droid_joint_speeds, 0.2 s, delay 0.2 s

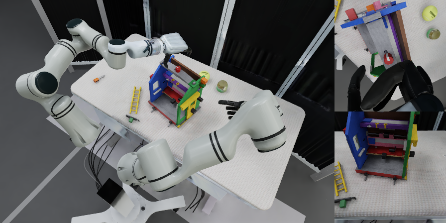R joints 66 -44 3 -79 -5 -29 33, 443 -219 222, 12 99 -9, 64 -15 -76, 30, tips -17 96 111, -32 122 134, -29 87 77, -41 86 60, -60 81 54. L joints -75 -80 -69 -115 -26 82 -239, 458 19 328, 5 -23 -97, 87 -46 15, 95, tips 24 72 132, 41 154 140, 36 84 80, 48 85 63, 64 81 53. Camera -136 -338 976, 46 31 -83, 57 -82 0

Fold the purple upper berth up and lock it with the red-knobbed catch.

[-0.10, -0.08, 0.41, 0.13, -0.08, 0.01, -0.57, 0.64, 0.000, 0.000, 0.000, 0.000, 0.000, 0.000, 0.000, 0.000, 0.000, 0.000, 0.000, 0.000, 0.000, 0.000, 0.000, 0.11, -0.07, 0.52, -0.27, 0.76, -0.07, 0.14, 0.00, 0.000, 0.000, 0.000, 0.000, 0.000, 0.000, 0.000, 0.000, 0.000, 0.000, 0.000, 0.000, 0.000, 0.000, 0.000]
